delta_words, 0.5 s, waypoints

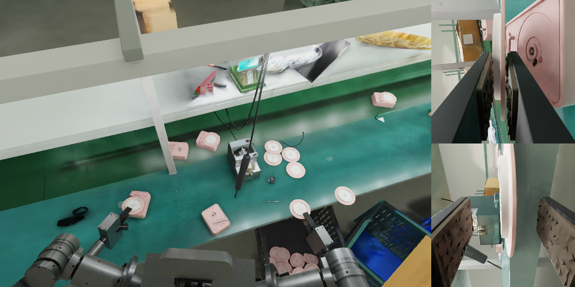R 447 1257 425, -35 4 94, 0 100 -4, 43. L -411 1175 427, 37 31 88, -12 95 -29, 7. Camera 1263, 0 82 57, 100 0 0

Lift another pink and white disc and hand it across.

R left 2 down 1 away 10 tipaway 2 tipleft 1 close 38 L down 5 near 2 tipnear 2 tipleft 1 open 22
